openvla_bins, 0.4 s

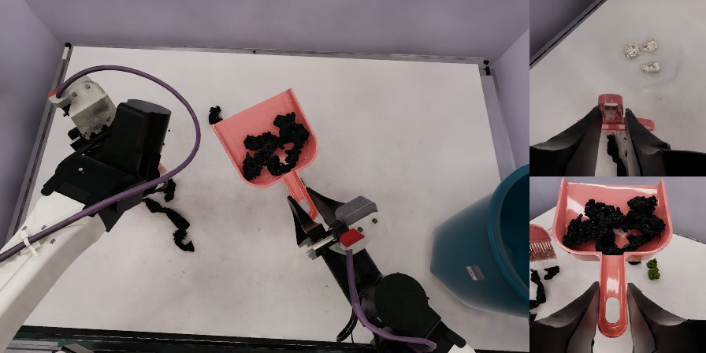R 57 34 530, -48 -83 28, 87 -44 19, 25. L -280 -55 612, -62 -44 65, 73 -62 29, 21. Camera 763, 1 -34 -94

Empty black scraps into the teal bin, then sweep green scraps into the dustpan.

163 137 103 124 135 145 0 128 128 129 128 128 128 0
